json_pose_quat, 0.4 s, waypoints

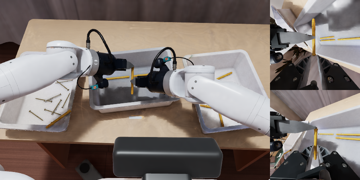R 446 41 130, 40 71 -58, 40 -71 -58, 7. L 492 54 165, 39 -72 -58, 41 70 -59, 15. Camera -10 32 835, 51 1 -86, 1 -100 0
{"right": {"position": [0.446, 0.041, 0.130], "rotation": [0.366, -0.882, -0.114, -0.274], "gripper": 0.007}, "left": {"position": [0.492, 0.054, 0.165], "rotation": [0.270, 0.120, 0.880, -0.371], "gripper": 0.015}}

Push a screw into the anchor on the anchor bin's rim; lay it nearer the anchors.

{"right": {"rotation": [0.365, -0.882, -0.113, -0.274], "gripper": 0.000}, "left": {"position": [0.477, 0.088, 0.178], "rotation": [0.252, 0.100, 0.892, -0.363], "gripper": 0.017}}
